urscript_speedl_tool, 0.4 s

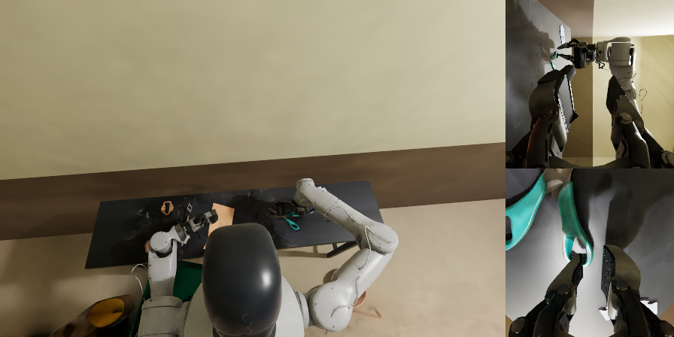R 222 1163 383, -1 100 1, -12 -1 99, 19. L -181 1033 324, 85 1 53, 1 -100 0, 30. Camera 1182, -1 88 47, 100 1 0

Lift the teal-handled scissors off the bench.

speedl(in_tool([0.003, -0.001, 0.022, 0.00, 0.00, 0.00]), a=5) # right
rq_move(216) # right
speedl(in_tool([0.000, 0.000, 0.000, 0.00, 0.00, 0.00]), a=5) # left
rq_move(195) # left
